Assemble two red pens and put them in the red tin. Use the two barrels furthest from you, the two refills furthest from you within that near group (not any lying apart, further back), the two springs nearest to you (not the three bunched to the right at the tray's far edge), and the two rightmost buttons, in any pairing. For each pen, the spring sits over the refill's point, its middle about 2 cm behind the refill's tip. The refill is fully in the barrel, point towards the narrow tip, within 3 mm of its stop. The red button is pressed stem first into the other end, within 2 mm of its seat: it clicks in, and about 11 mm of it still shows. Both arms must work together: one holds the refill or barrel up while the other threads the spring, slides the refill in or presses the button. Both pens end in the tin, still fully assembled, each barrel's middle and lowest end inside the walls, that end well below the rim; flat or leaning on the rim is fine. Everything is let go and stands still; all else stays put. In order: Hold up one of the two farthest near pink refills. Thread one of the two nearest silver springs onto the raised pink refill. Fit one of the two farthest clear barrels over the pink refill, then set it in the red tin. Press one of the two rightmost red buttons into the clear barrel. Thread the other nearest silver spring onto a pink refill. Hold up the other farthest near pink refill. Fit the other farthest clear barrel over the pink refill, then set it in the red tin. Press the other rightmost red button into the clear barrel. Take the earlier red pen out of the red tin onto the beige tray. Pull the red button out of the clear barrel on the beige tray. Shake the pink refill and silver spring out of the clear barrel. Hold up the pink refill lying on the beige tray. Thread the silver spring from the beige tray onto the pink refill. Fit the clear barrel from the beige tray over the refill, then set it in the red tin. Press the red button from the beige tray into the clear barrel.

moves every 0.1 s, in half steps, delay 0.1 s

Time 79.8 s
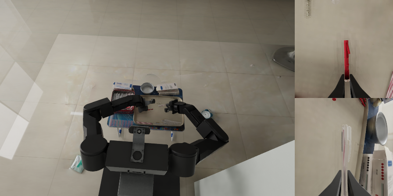C558 R537794418441562551485429569008e607740334 L498797407536593506517500401007e409736377

R475508490
R477508489
R477508489
R481508491
R490504497
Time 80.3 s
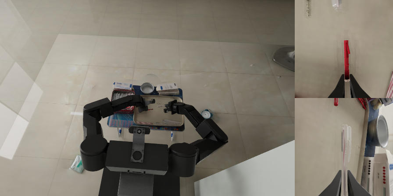C558 R534795417439562550485430570008e607741334 L498797407536593506517500401007e409736377

hold
hold
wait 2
R492500495502506496500
R485498491501510492500
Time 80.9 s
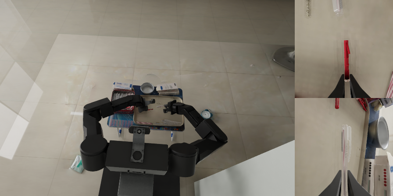C558 R535795417443563552485429569008e606742334 L498797407536593506517500401007e409736377

R473496484502506494500
R473492490502504496500
R481496491
R489500493
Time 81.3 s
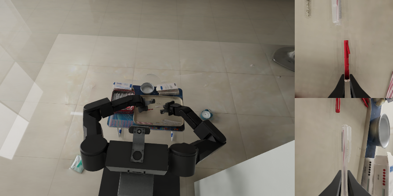C558 R531794415447564555485429569008e605744334 L498797407536593506517500401007e409736377

R495504492
R493504492
R492502495
R492502495
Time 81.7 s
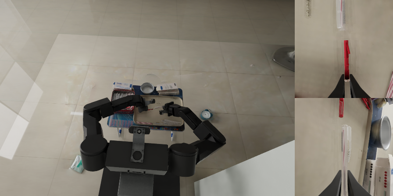C558 R530795414447565555485429569008e605745333 L498797407536593506517500401007e409736377

R494502494
R496502496
hold
hold
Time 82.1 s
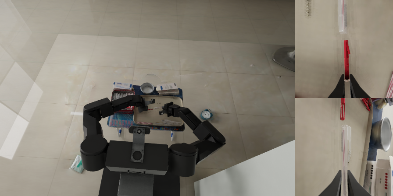C558 R529795414447565555485429569008e605745333 L498797407536593506517500401007e409736377

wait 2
R496502498
R494504498
R494502498
R494504496
R498504496
R496502496
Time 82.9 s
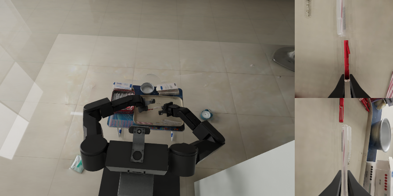C558 R528796414447565555485429569008e604746333 L498797407536593506517500401007e409736377

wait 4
R498502498
R498504498
R498504498
R498502498
hold
hold
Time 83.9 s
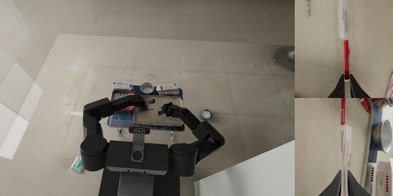C558 R528796413447564555486429569008e604746333 L498797407536593506517500401007e409736377

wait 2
R498502500
R496504498
R494504496
R494502496
R488498497
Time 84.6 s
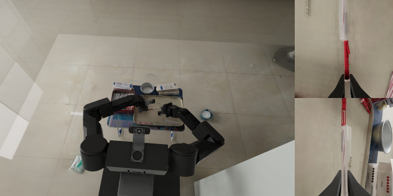C558 R527796413447564555486429569008e604747333 L498797407536593506517500401007e409736377

R486498499
R484498497
R488498497
R494498498
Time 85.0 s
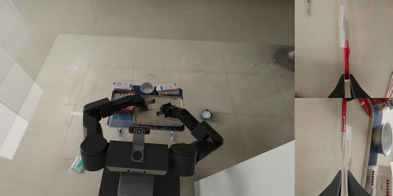C558 R524796413447564556486429569008e603748334 L498797407536593506517500401007e409736377

hold
hold
R484500495
R468498494
R455498491
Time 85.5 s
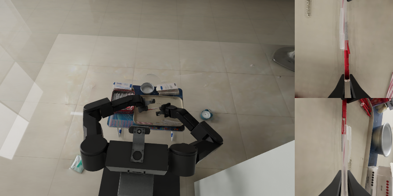C558 R522797412448565556486429569008e602749334 L498797407536593506517500401007e409736377

R455498491
R457496489
R457496487500496504500 L506498500
R453494483500494506500 L508498497
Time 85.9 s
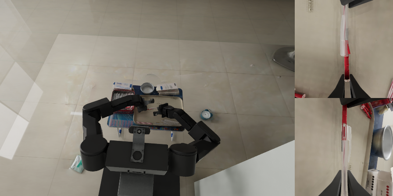C558 R520797413451566558486429569008e599751335 L496797408534594507518500402007e408736377

R447494481498492506500 L510498497
R443492480498492506500 L512496497
R437490480501492508500 L512496495
R441488480501490510500 L516494495
